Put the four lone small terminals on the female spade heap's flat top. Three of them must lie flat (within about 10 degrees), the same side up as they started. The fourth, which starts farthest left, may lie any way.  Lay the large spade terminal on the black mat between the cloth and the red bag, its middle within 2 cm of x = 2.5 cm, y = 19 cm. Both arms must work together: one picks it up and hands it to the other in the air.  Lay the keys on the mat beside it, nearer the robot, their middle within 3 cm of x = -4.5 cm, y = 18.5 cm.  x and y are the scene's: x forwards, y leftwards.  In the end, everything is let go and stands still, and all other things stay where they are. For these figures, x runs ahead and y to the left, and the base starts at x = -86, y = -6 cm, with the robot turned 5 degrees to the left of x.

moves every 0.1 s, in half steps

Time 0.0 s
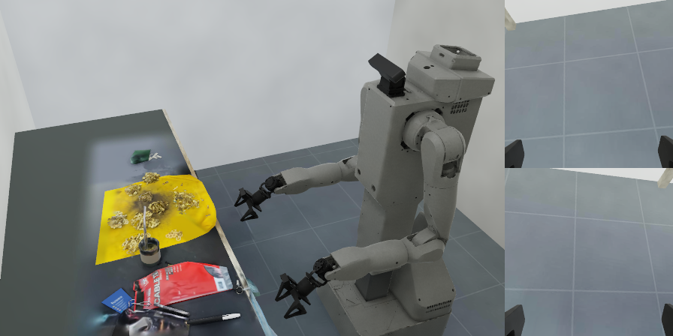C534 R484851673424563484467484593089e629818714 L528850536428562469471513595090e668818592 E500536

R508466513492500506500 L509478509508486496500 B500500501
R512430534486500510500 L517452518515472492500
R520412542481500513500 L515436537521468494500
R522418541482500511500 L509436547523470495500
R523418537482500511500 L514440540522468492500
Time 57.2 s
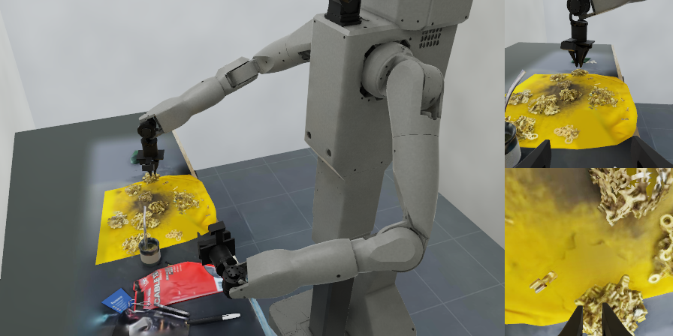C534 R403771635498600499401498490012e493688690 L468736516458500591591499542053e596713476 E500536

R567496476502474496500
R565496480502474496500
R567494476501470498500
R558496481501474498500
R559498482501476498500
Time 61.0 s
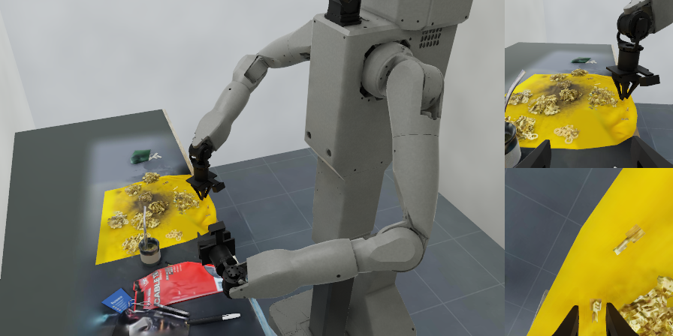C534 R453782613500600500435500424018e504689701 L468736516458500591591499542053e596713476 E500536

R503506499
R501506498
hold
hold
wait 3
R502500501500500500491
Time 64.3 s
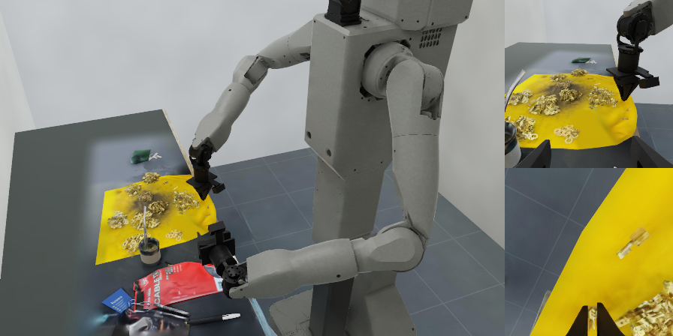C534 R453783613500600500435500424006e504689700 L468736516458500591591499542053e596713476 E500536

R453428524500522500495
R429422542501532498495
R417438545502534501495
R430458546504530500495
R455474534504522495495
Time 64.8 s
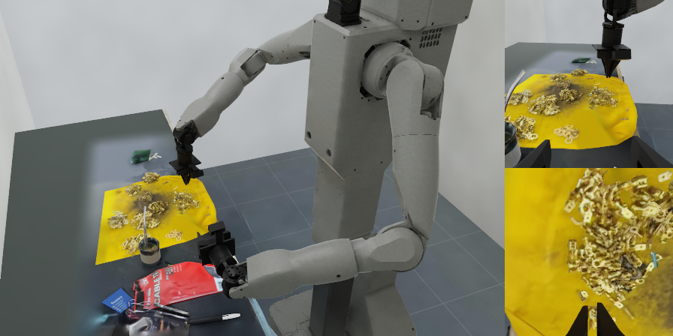C534 R436769620497600499418497443006e501684703 L468736516458500591591499542053e596713476 E500536

R457482531503524495495
R447486533502530496495
R459490527502524496495
R454484523499522497495
R445486527500528496495
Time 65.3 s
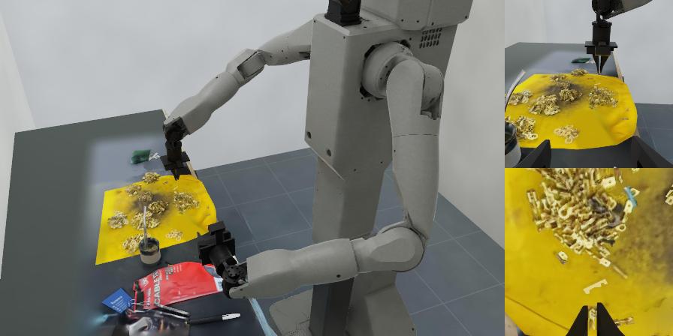C534 R425769628499600500408499462006e500684701 L468736516458500591591499542053e596713476 E500536

R455490521500524496495
R453488524499524497495
R447490528499528497495
R457488517499522497495
R453488520499522497495
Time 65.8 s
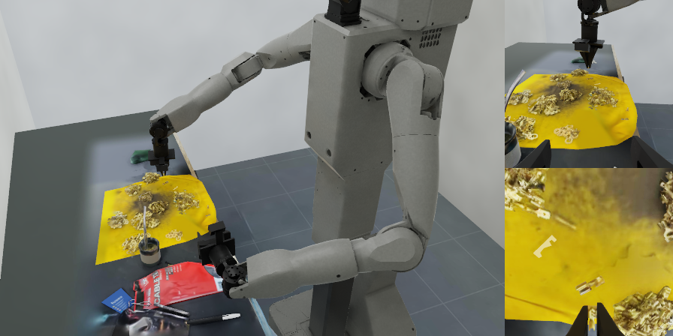C534 R412770635498600501402499483006e497686696 L468736516458500591591499542053e596713476 E500536

R449488525500526496495
R455488516497524496495
R460490514497522496495
R467494513497520496495
R470494508499518497495
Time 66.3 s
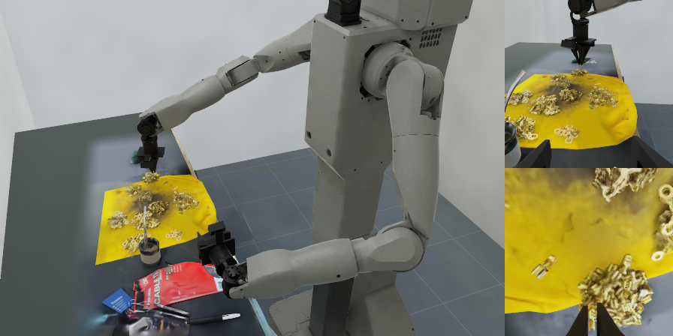C534 R402770640499600501400499500006e493688691 L468736516458500591591499542053e596713476 E500536

R483494503499512497495
R489498499496506498495
R495504497
R496508498
R498506495
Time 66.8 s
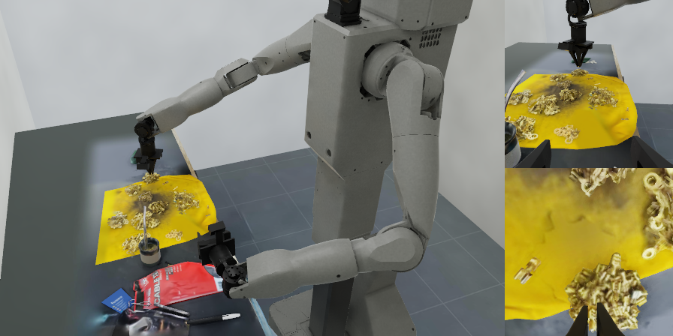C534 R399773641500600501400500506006e492689688 L468736516458500591591499542053e596713476 E500536

R498504495
R497502496
R496502498
R496498498
R497492496
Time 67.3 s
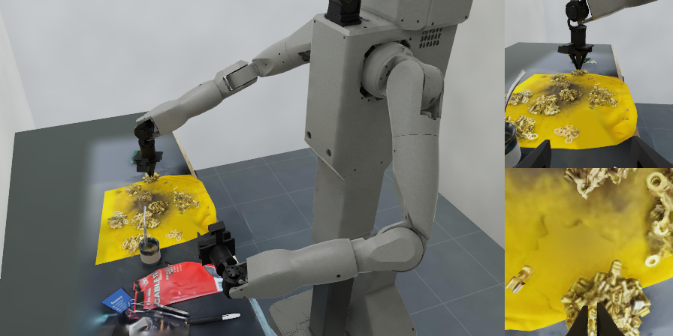C534 R398776642500600500400500506006e492691686 L468736516458500591591499542053e596713476 E500536

R497488496
R497488496
R497488496
R499490497
R501492498
R501494498
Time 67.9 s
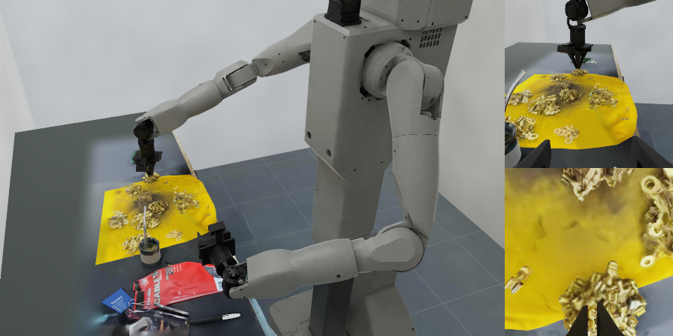C534 R398775641499600500400499506006e492691686 L468736516458500591591499542053e596713476 E500536

R503496499
hold
R503510499
R504522497501500498495
R502518496
R502510496
R499502497502500501514
R497500501502500501505
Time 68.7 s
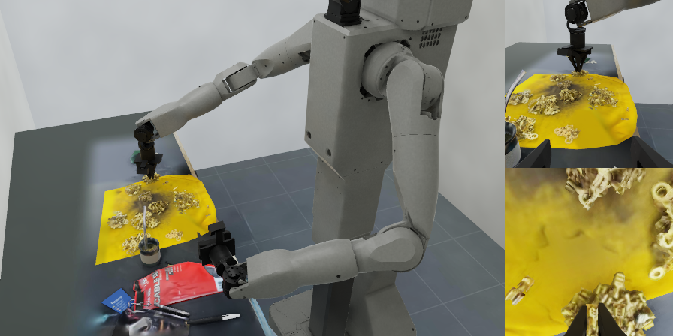C534 R398778640501600499400501506011e492692684 L468736516458500591591499542053e596713476 E500536

R496498503
hold
hold
hold
hold
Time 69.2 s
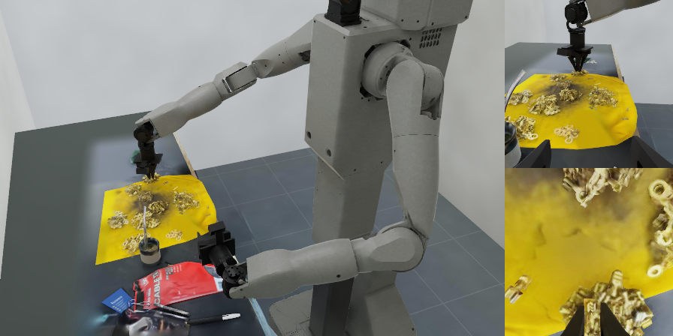C534 R398778641501600500400501506010e492691684 L468736516458500591591499542053e596713476 E500536

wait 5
R504478495
R511458490
R535460477500498500500
R556474471499496497500
R571488467500494496500
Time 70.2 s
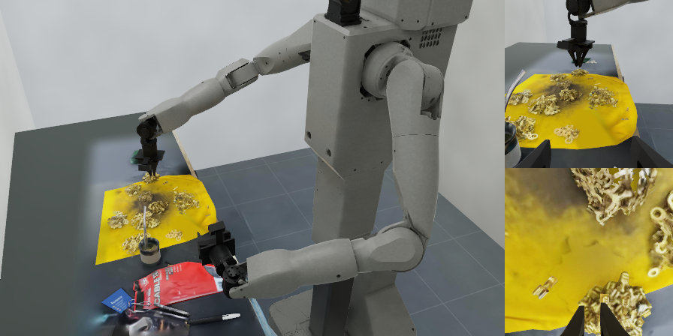C534 R403770635498600500400498505010e494690689 L468736516458500591591499542053e596713476 E500536

R555500482
R555498477
R561494469499498497500
R572494461
R549498476499496497500
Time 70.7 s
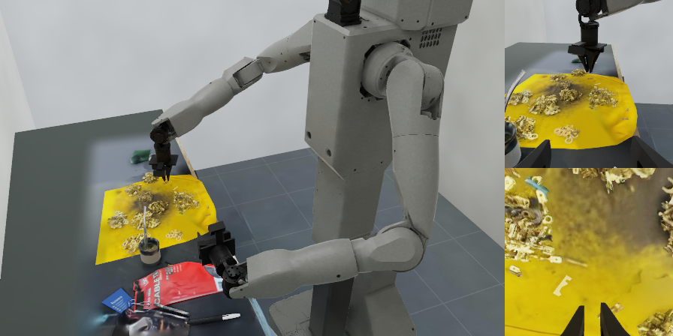C534 R418771627500600500400500501010e498690694 L468736516458500591591499542053e596713476 E500536

R543498478501496498505
R551496471500496500505
R564494462e525512512
R548498474e522514506
R550506477499496497500
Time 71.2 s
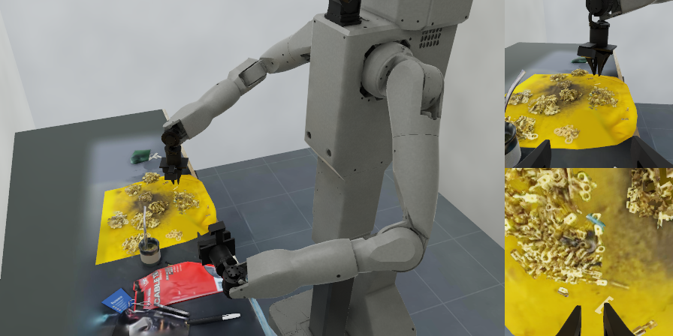C534 R428770620499600500400499499014e502692696 L468736516458500591591499542053e596713476 E500536

R563502465500496496500
R569496457501494498500
R549498472
R550500473499496497505
R557498467499498497505e524520496
